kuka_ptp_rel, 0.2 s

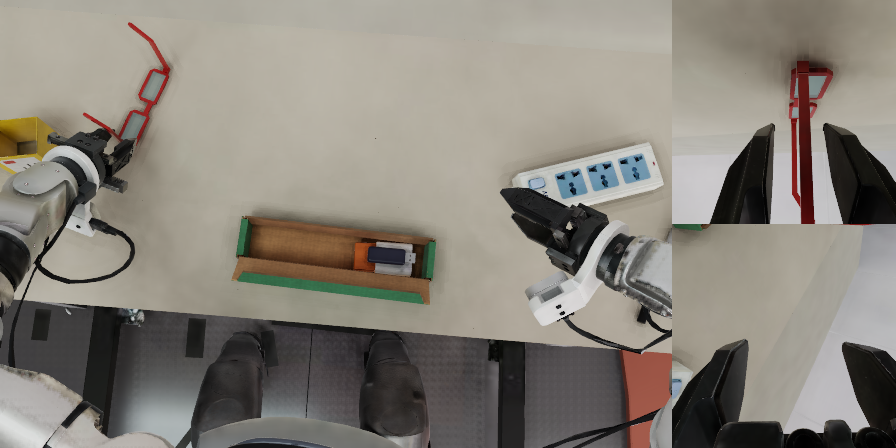R joints -108 -80 131 24 -21 -59 -31, 313 -179 152, 44 74 -51, 19 48 85, 52. L joints -87 82 -122 16 73 -4 15, 355 292 45, 67 -17 -72, 24 97 0, 27. Camera 132 -12 852, 19 3 -98, 14 -99 0

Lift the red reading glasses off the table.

R: GRIP(52.1)
L: PTP_REL {A1 0.37, A2 -0.12, A3 -0.07, A4 0.42, A5 -0.05, A6 0.62, A7 0.71}
L: GRIP(0.0)
